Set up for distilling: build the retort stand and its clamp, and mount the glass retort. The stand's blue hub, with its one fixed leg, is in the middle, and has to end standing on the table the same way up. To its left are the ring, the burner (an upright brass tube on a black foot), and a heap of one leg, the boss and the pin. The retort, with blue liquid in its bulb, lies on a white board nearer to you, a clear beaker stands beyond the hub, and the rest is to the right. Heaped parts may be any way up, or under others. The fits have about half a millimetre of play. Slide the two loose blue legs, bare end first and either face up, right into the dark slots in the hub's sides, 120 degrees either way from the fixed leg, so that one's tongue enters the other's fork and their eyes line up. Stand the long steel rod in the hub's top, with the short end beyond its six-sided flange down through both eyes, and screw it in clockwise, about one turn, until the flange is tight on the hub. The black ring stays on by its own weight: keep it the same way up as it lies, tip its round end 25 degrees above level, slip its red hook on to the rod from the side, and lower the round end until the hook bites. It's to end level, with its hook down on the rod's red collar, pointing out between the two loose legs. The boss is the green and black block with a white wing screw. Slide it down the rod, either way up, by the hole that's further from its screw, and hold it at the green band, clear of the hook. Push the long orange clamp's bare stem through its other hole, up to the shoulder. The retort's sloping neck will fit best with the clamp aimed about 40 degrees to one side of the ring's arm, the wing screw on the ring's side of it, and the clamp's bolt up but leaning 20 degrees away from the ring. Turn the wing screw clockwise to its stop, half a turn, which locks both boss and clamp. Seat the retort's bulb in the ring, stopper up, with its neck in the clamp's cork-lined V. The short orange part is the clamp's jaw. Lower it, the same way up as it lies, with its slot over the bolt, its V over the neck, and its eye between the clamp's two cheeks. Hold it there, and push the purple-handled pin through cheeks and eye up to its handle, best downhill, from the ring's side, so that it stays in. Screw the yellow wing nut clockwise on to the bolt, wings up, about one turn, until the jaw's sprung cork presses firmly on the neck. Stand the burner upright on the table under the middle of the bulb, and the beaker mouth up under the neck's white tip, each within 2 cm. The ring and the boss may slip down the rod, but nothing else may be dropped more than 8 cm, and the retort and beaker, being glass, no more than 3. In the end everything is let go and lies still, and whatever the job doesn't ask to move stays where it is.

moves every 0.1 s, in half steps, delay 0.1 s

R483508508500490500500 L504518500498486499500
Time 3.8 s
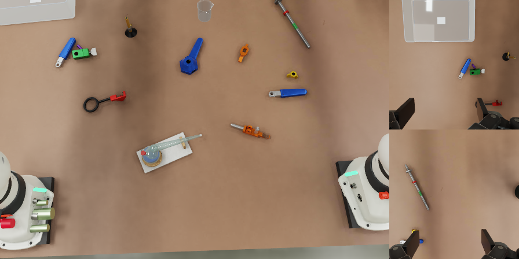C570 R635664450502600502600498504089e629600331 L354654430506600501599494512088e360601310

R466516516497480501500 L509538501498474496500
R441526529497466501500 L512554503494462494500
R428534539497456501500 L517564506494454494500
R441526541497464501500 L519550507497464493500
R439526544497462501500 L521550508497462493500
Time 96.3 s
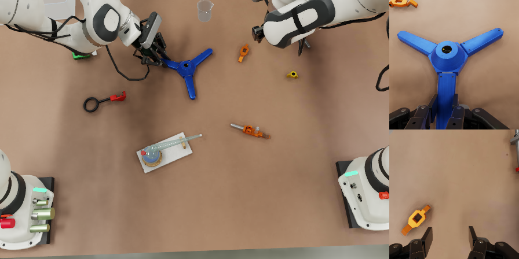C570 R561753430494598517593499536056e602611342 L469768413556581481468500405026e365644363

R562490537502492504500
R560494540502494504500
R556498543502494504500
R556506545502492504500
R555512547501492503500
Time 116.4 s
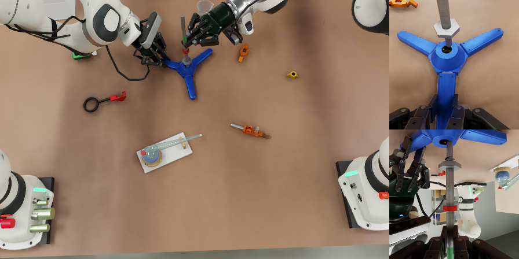C570 R487727404419517444557499418012e603640372 L469768413556581481468500405026e365644363

R490568508
R492568509
R492568509
R492568509
R492568509
R492568509
R492568509
R492568509
R492568509
R500500500500500500490
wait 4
R495496504501500503490
R492490509
R491490511
R491492511
R492494512
R492494512
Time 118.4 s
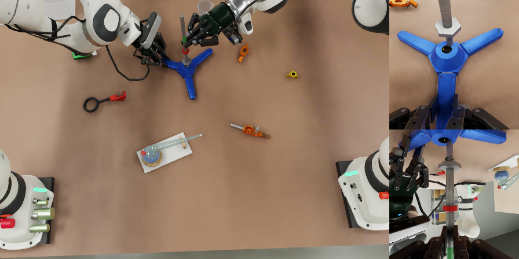C570 R487726404419517444557499418012e603640372 L469768413556581481468500405026e365644363

R494494513
R494496510
R495500508
R497504505
R496506502
R496506502
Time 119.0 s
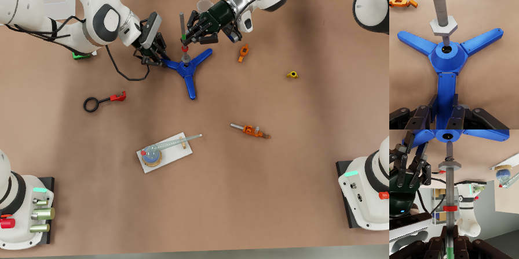C570 R487725405419517444557500418012e603640372 L469768413556581481468500405026e365644363

R496506502
R498504503
R499504502
hold
hold
hold
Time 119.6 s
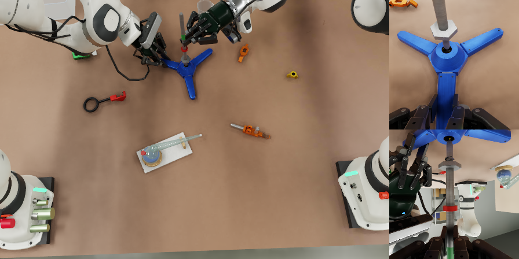C570 R486726405419516444557500418012e603641373 L469768413556581481468500405026e365644363

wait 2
R501500498
R501504498
R501506498
R501508498
R500510500
R500512500
R500512500
R499512502
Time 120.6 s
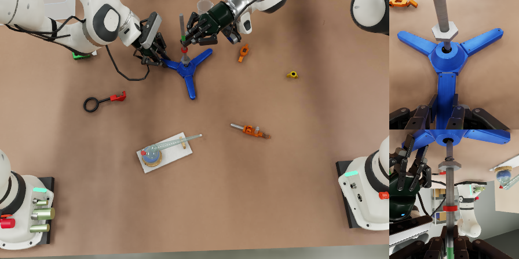C570 R486727405419516444557500418012e603642373 L469768413556581481468500405026e365644363

R499512502
R499512502
R499514502
R499518502
R500520500
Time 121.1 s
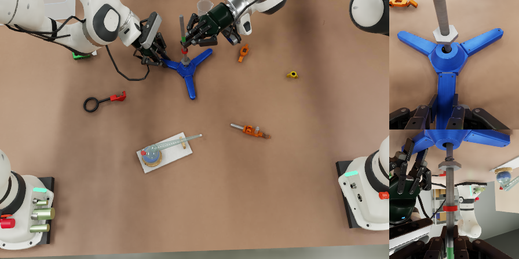C570 R487729405419516444557499418012e603643374 L469768413556581481468500405026e365644363

R500522500
R500522500
R498522499
R498524499
R499526497
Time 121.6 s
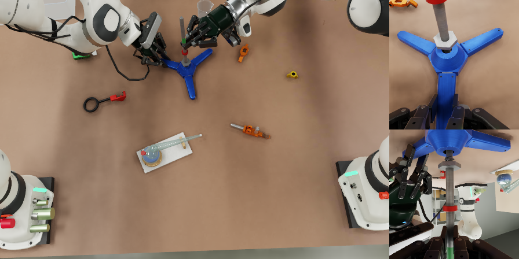C570 R487731406419516444556499418012e603644374 L469768413556581481468500405026e365644363

R499528497
R500528496
R499522497
R499516497
R499514497
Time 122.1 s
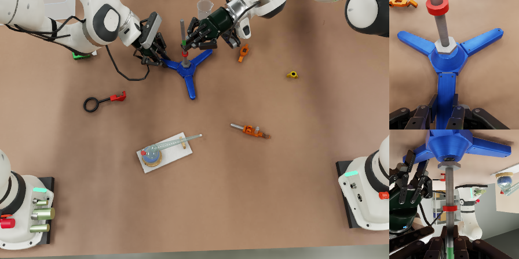C570 R487734406419516444556499417012e602646375 L469768413556581481468500405026e365644363

R499514497
R499514497
R499514497
R499514497
R499514497
R499514497
R499514497
R499514497
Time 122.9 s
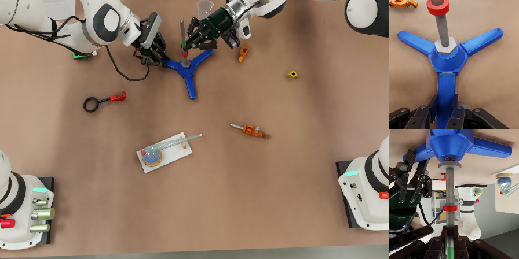C570 R486734406419515444557500418012e602647375 L469768413556581481468500405026e365644363

R499514497
R498514499
R498514499503500499538
R498514499503500499538
R500514500501502498536
R500502500498502499526
R501490503500502500516
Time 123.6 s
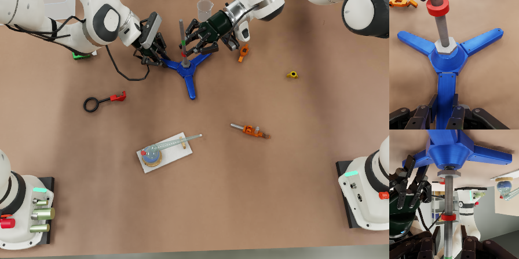C570 R486737405419516444557501418033e602648375 L469768413556581481468500405026e365644363

R501484506500502500507
R501484506
R503486502
R504488498
R504490498
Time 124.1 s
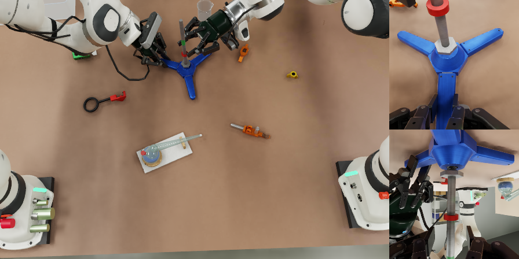C570 R486737406419516444557502418050e601648376 L469768413556581481468500405026e365644363

R505492496
R505494496
R506496494
R515482502
R523468512
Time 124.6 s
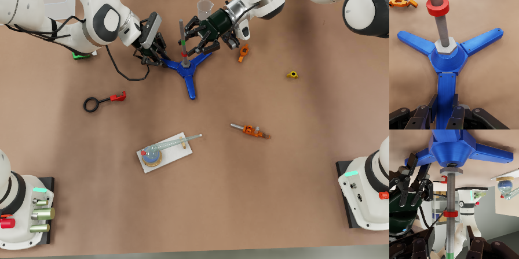C570 R486736406419516444557502418050e602648375 L469768413556581481468500405026e365644363

R523458517510498504500
R521454516521494508500
R515462507535490513500
R511474498545486515500
R509484494551484516500
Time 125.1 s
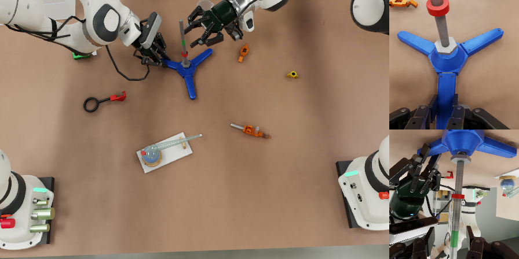C570 R489729410418518446556511418050e604643374 L469768413556581481468500405026e365644363

R506492494554484515500
R504494498555482514500
R501494498558480513500
R498492499558480513500
R497492498558478513500
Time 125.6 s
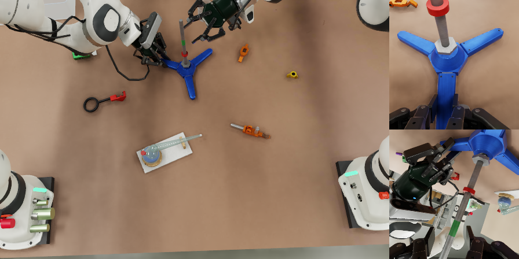C570 R490725411420527446560540431050e604638371 L469768413556581481468500405026e365644363

R496490500557478515500
R496490500557478515500
R494488501555476514500
R493488503555476514500
R493486503555474514500
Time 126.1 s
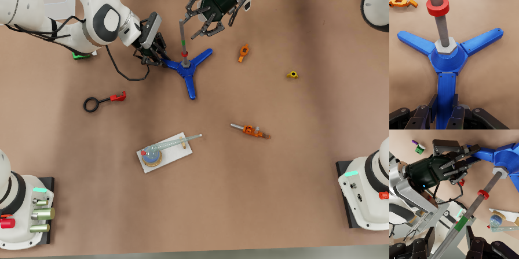C570 R489721412423536448561564454050e604633368 L469768413556581481468500405026e365644363

R491484506555474514500
R490482508556472512500
R489480510556472512500
R487478513554470513500
R484476514554468513500
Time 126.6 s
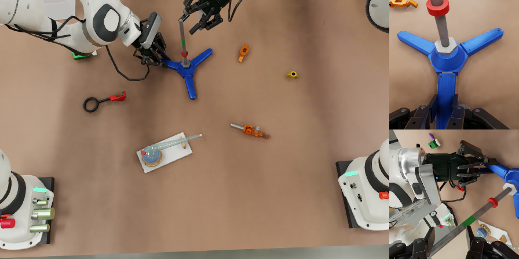C570 R488716413426546450560579485050e603629365 L469768413556581481468500405026e365644363

R485480516554468513500
R484484518554468513500
R485486516551466513500
R485488516551466513500
R484488518551464513500
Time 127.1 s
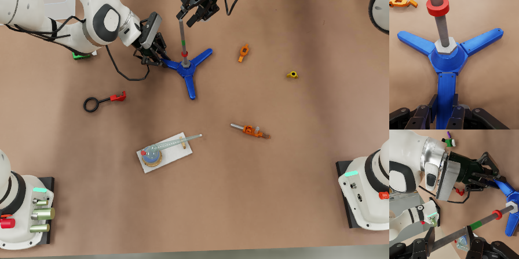C570 R487711414431555453553583519050e602626362 L469768413556581481468500405026e365644363

R485488519552464512500
R484486518550462511500
R484486518550462511500
R484484518549460512500
R484484521549460512500
